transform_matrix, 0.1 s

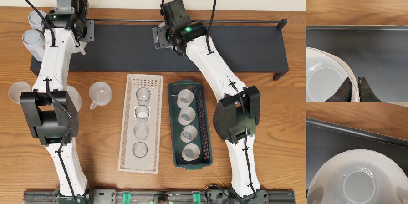R 558 -21 135, 54 15 -83, 27 -96 0, 78. L 551 270 153, 50 0 -87, 0 -100 -1, 9. Camera 45 52 928, 31 -2 -95, 0 -100 3
right matrix: 0.797 0.266 0.542 0.558 0.219 -0.964 0.152 -0.021 0.563 -0.002 -0.826 0.135; gripper: 0.078
left matrix: 0.866 -0.005 0.500 0.551 -0.007 -1.000 0.002 0.270 0.500 -0.005 -0.866 0.153; gripper: 0.009

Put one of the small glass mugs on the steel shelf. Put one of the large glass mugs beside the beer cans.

right matrix: 0.797 0.267 0.542 0.560 0.219 -0.964 0.152 -0.019 0.563 -0.003 -0.827 0.130; gripper: 0.092
left matrix: 0.862 -0.003 0.506 0.556 -0.005 -1.000 0.004 0.269 0.506 -0.006 -0.862 0.148; gripper: 0.040
